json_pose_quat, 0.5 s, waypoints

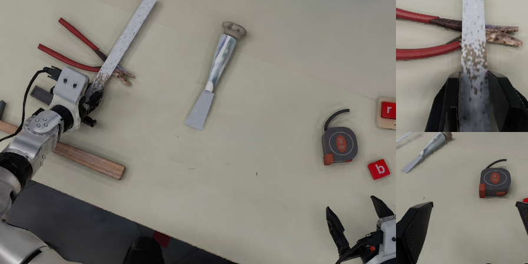R 288 -197 106, 71 59 -37, 57 -80 -17, 82. L 347 329 16, 80 -12 -59, -14 -99 1, 25. Camera 104 12 941, 25 9 -96, 36 -93 0
{"right": {"position": [0.288, -0.197, 0.106], "rotation": [0.238, -0.803, -0.207, -0.506], "gripper": 0.082}, "left": {"position": [0.347, 0.329, 0.016], "rotation": [0.036, 0.890, -0.062, 0.451], "gripper": 0.025}}

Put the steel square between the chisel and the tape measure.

{"right": {"position": [0.288, -0.197, 0.107], "rotation": [0.243, -0.802, -0.204, -0.506]}, "left": {"position": [0.335, 0.275, 0.067], "rotation": [0.036, 0.890, -0.055, 0.450], "gripper": 0.000}}
